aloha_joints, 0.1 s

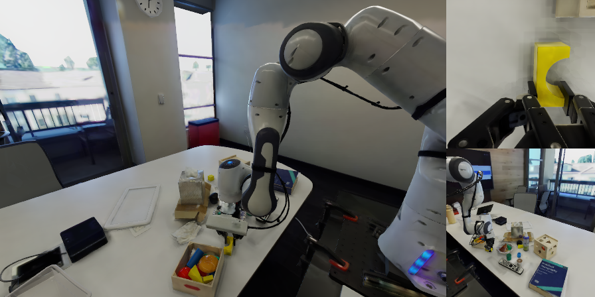R joints 7 53 2 -123 -27 175 100, 482 113 16, 0 0 -100, 92 40 0, 29. Camera 159 533 617, 60 -72 -36, -77 -63 -2
[0.118, 0.924, 0.029, -2.144, -0.469, 3.055, 1.739, 0.33]

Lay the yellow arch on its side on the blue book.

[0.113, 0.908, 0.032, -2.157, -0.470, 3.052, 1.737, 0.00]
